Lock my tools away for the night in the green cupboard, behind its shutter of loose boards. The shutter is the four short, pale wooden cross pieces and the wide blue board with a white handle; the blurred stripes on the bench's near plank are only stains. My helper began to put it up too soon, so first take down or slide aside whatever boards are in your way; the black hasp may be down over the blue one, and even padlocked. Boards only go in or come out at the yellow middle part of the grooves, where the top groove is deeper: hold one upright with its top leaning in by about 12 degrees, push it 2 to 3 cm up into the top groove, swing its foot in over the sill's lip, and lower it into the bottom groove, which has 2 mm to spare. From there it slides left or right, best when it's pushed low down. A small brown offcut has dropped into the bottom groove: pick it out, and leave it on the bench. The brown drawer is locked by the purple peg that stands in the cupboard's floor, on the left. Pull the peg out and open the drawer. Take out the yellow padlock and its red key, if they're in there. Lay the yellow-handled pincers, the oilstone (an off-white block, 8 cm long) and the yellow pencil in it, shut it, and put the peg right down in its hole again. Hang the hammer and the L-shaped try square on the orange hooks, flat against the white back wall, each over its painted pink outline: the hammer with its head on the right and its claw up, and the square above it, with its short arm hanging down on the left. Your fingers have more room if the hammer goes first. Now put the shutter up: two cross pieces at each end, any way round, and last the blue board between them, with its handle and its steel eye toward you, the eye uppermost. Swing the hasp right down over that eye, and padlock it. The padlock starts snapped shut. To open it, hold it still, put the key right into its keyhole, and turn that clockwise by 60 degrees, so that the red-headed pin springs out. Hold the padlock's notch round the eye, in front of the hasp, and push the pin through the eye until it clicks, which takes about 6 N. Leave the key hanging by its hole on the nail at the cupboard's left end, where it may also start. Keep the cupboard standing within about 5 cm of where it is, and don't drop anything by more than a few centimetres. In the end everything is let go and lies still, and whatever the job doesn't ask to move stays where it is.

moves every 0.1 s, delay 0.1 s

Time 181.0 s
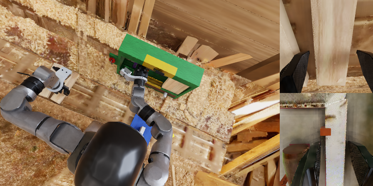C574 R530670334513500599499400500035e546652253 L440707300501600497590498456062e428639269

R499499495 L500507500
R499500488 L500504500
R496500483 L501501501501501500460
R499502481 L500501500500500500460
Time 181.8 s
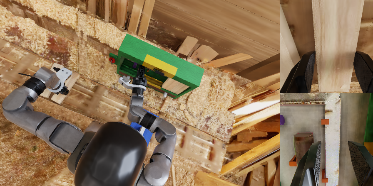C574 R528670322513500599499400500035e551655248 L440709300501600498590498456046e428639270

R499505466495499504500 L504473507
R499504472495499504500 L505474506
R501507475490498506500 L514476508508501495490
R507512476485498509500 L522478506513501491490
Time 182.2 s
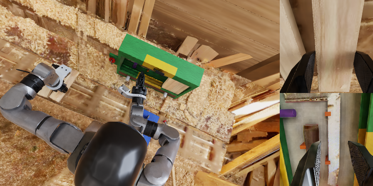C574 R527670313511506599503400505035e556656244 L440703300500600497590499456046e427636268

R509517470480497512500 L530477509520503487490
R507517470479496514500 L537478516525504484490e488501471
R506517470478496514529 L536482515526504484490e489509467
R505517469478496514529 L533482515526504485490
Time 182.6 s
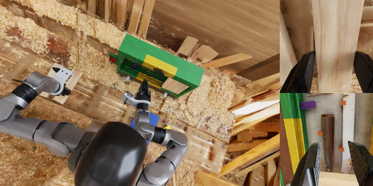C574 R532676303507530595515406529045e563653238 L448699299514598517589495454046e423636259

R504517469478495515519 L532483512526504486490
R504516468479495515500 L530485509525504488490
R503516468479496515500 L534485507525503488490
R500515468479496514500 L537486506524503489490
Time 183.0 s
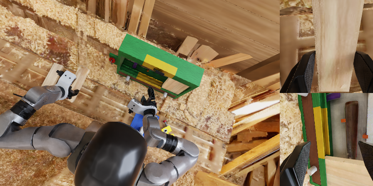C574 R535680294499551586526417549063e569649231 L457696300528587539587494451046e422641249

R500514468480496514500 L541488502522502489490
R501513469480496513500 L544489501520501490490
R499510476485497510500 L536490501515501492490
R497509478487497509500e504494482 L537491500513501494490
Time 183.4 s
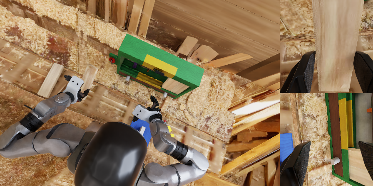C574 R537684283487569571536436568063e574644222 L471693302539570560586495450046e425651242

R498510477487497509500e503494481 L538492499513500494490
R501510475486498509500 L546491499514499492490
R500506484490498507500 L531494497510500495490
R499508482490499507500 L532494497508500496490
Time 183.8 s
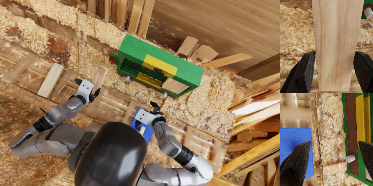C574 R537686276478576561538449577063e575641217 L483691302542558570587497451046e430659241

R500509479488499508500 L536493498509499496490
R502511474485499508500 L547491499510498494490
R500508481489499507500 L534495496507500496490
R499508480489499507500 L533497496506499497490
